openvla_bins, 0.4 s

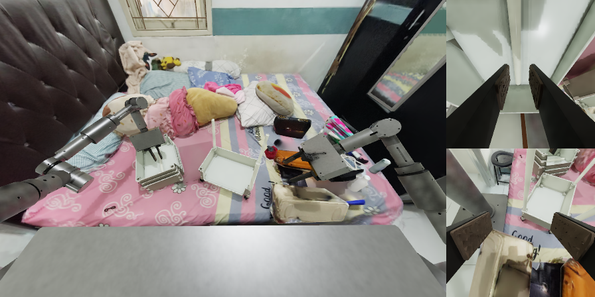R 265 85 565, -71 49 50, -6 -75 65, 77. L -366 52 807, 22 87 45, 92 -34 20, 25. Base. Head 0 49. Camera 774, 0 -66 -75

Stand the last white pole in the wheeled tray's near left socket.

128 128 128 128 128 128 255 128 150 151 128 128 128 80 128 128 128 128 128
